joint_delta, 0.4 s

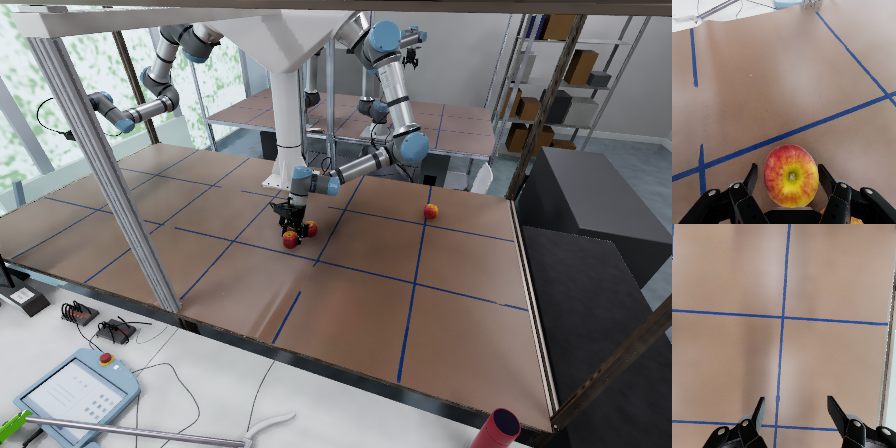R joints 90 -97 98 -90 131 -4, 442 -835 209, 0 -5 -100, 8 -100 5, 87. L joints -38 -115 -86 -123 -102 -46, 554 249 33, 31 -11 -94, -36 -93 -1, 88. Camera 1492 742 899, -77 -24 -60, -30 95 1

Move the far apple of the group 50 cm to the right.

L504496514489503497499
